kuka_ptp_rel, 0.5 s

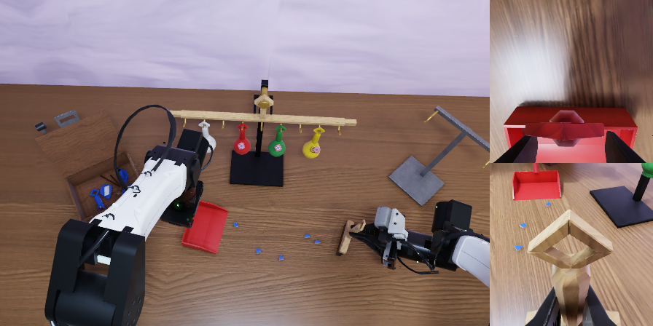R joints -20 100 44 -27 -70 -86, 305 -191 107, 35 87 -34, 93 -36 5, 14. L joints -14 113 79 -57 -6 -90, 352 189 69, 1 10 -100, 98 -22 -1, 48. Camera 66 59 849, 47 -1 -88, 1 -100 2

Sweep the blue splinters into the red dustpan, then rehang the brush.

R: PTP_REL {A1 1.72, A2 4.36, A3 4.27, A4 -9.52, A5 0.17, A6 -10.33}
R: GRIP(0.0)
L: PTP_REL {A1 0.04, A2 0.21, A3 0.14, A4 -0.31, A5 0.03, A6 -0.12}
L: GRIP(48.3)
